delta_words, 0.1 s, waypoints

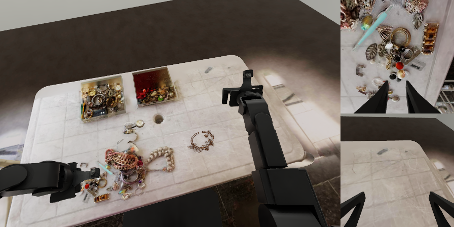R 289 500 405, 7 50 86, 99 -15 0, 99. L -313 587 49, -1 100 0, 24 0 -97, 26. Base. Camera 650, 1 87 50, 100 -1 0

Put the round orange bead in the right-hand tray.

R right 0 L right 2 down 6 tipaway 1 open 1 B500500500
